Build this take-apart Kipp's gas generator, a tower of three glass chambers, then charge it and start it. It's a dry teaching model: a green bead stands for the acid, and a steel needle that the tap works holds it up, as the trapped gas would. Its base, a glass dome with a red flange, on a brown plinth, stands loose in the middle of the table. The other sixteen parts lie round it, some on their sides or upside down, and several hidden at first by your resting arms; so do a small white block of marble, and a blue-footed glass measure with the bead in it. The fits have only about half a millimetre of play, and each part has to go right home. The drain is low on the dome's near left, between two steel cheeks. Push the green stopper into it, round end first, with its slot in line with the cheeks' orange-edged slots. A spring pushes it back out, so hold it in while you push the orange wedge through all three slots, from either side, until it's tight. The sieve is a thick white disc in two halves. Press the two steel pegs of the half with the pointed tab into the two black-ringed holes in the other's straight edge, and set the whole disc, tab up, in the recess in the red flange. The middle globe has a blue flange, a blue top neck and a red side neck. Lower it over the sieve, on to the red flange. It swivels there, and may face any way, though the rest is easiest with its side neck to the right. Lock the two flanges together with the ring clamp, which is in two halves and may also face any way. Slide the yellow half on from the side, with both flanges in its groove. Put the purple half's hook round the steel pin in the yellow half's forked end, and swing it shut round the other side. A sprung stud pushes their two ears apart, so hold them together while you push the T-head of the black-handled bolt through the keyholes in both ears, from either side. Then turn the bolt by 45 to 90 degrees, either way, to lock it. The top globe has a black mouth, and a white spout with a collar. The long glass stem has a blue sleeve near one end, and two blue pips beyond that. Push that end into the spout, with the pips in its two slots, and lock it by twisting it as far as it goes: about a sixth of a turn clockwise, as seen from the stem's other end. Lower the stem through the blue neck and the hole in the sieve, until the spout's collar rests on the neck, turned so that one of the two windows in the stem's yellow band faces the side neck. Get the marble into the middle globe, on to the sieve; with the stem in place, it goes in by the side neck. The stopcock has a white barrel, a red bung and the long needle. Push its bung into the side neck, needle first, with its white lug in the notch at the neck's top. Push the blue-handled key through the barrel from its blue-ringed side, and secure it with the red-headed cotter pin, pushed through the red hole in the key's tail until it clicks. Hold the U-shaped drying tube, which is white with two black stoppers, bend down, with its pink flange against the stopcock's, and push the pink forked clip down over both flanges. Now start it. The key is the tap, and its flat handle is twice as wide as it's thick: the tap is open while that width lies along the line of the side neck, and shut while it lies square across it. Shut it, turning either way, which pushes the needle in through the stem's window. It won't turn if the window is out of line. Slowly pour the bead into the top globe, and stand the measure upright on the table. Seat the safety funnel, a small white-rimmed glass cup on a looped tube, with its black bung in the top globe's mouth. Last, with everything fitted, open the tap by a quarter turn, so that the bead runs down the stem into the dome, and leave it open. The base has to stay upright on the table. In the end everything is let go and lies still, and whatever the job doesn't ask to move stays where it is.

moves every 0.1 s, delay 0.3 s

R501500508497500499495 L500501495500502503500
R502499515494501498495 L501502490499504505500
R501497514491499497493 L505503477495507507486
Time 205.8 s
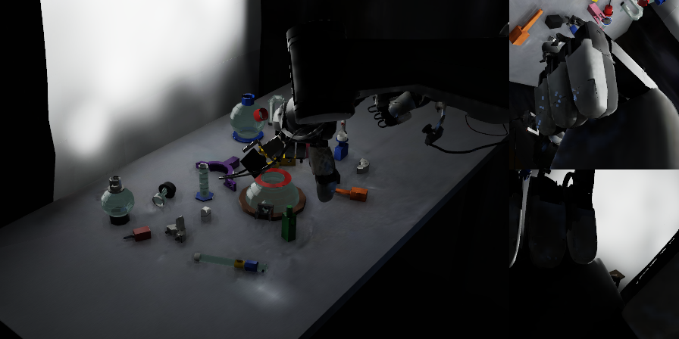C530 R555634540416475451554470422096 L525650503564576507490500600095

R499494510488496497494 L507504467492508510486
R498495504492496498500 L505503475494504506490
R499497500493497498495 L506503473492502503487
R499496496490496497500 L505505467489502505489
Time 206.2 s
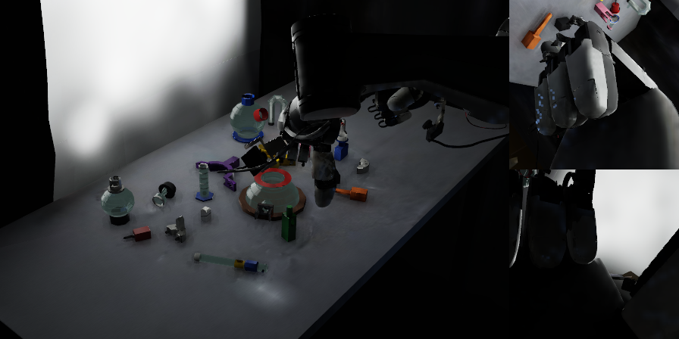C530 R555634542417470454555456429090 L525651496554584498500503600086

R499497495491495497500 L505505468489501504493
R499496494490495497500 L505505467488501503489
R499497492488495496500 L505506464487501504491
R500498492491495496500 L504505470489500503494
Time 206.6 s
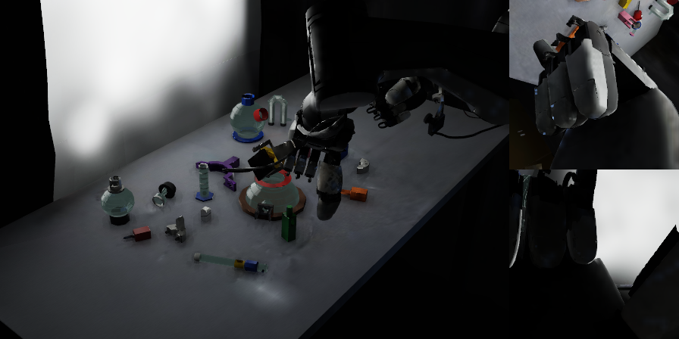C530 R555633541418467453557446438086 L527653485549586486502515599074

R500499491491495495493 L503505469488501503493
R501500489489494494493 L502506465486502504495
R501500491492495495495 L503505472488501503500
R502502491493496493495 L500505472488501503500
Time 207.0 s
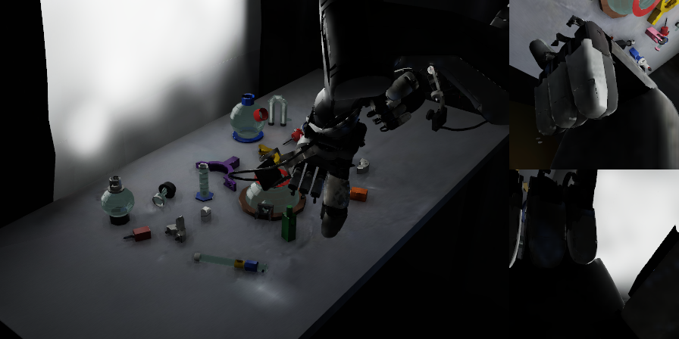C530 R554632538419465453557434451084 L527655474543586472502530595065

R502502489490495491500 L498506468486503504500
R501501491493496494500 L499505476490502503500
R503504491494496492500 L496505477489503504500
R504506488490496489500 L493506473487505505500
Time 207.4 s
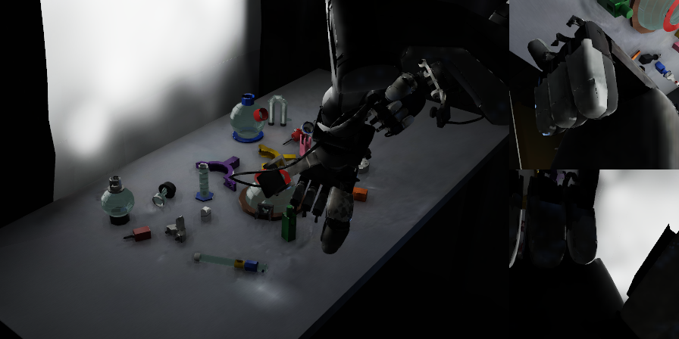C530 R555633533419466452552422466077 L526657462537582456503546589063

R506510487491495486494 L496505480490503503500
R506512488494495485494 L500503492496501501500
R505514492495497484492
R504515493496499484495 L502500500
